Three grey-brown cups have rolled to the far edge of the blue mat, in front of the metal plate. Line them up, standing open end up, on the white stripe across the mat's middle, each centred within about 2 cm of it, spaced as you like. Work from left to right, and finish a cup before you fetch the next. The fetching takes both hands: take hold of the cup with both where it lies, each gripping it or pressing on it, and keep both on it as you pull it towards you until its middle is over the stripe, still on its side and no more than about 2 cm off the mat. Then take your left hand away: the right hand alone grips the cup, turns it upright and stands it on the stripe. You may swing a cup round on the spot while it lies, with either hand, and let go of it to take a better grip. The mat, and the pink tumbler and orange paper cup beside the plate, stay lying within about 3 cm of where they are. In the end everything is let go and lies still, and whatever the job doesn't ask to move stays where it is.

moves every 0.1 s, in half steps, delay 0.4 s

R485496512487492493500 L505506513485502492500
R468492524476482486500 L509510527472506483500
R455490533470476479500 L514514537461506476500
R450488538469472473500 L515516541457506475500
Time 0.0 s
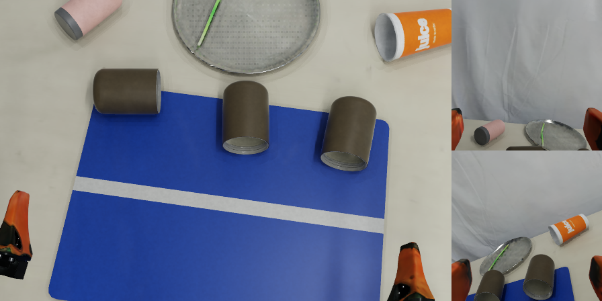C568 R564690293498503600590543501100 L430678308524483595594482473100

R448492542470470469500 L515518543455502471500
R446494544472470467500 L515522545455498471500
R443496547474468467500 L515524545455496471500
R441496547476466466500 L517526544455494473500
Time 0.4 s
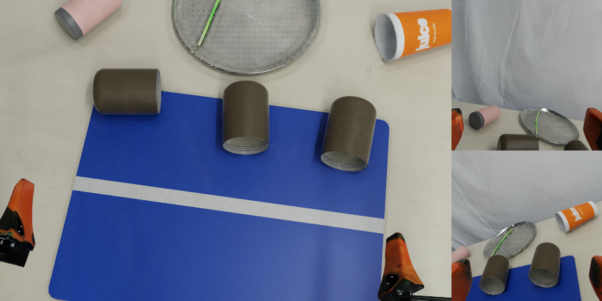C568 R558689297487518598593538505100 L432679313527498596592469474100

R437498549478464466500 L517526544455490473500
R435500549478464468500 L517528544455488473500
R429504552481462470500 L517530544455486473500
R427506552483462470500 L519532544455486475500
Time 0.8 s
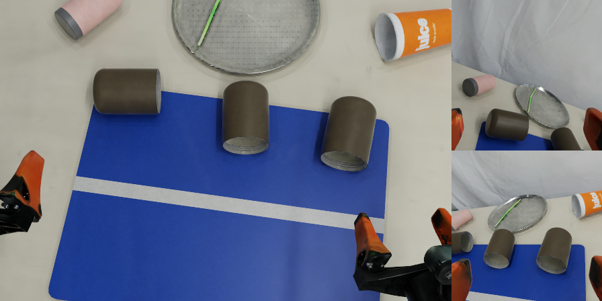C568 R550688303477534591596524515100 L434682320526516595587453484100

R450506536490474479500 L513522529470490481500
R450508536492474481500 L513522527472490483500
R444512542490470479500 L516526532468488481500
R452508535492474481500 L513520527474490487500
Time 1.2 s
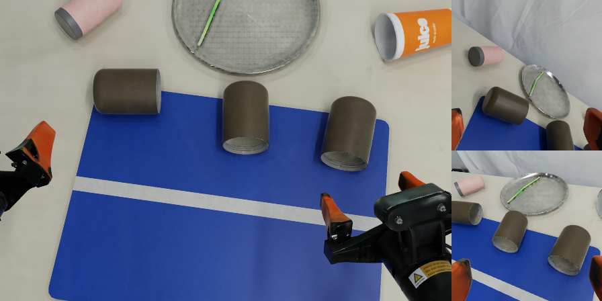C568 R537687313466550579594508534100 L436687329523538590578438506100

R448512536494472481500 L513522529472488485500
R442516541492470481500 L513528531470486483500
R450514536494474483500 L511524527474488485500
R446518538494472483500 L511526527474486483500
